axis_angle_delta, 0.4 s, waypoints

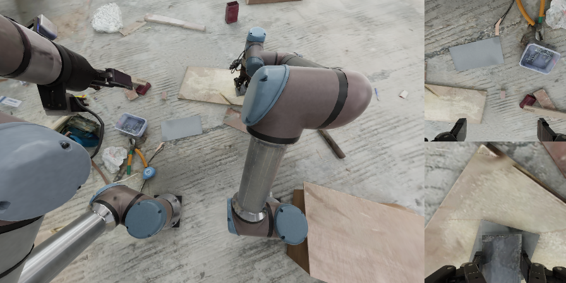R 711 -153 36, 0 0 -100, -47 89 0, 52. L 371 303 422, 48 1 -88, -1 100 1, 88. Camera 95 12 737, 34 2 -94, 3 -100 -1

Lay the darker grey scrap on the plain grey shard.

right position: 0.2 0.0 -0.9; rotation: 0.06 -0.12 0.99 0.9; gripper: 6.5
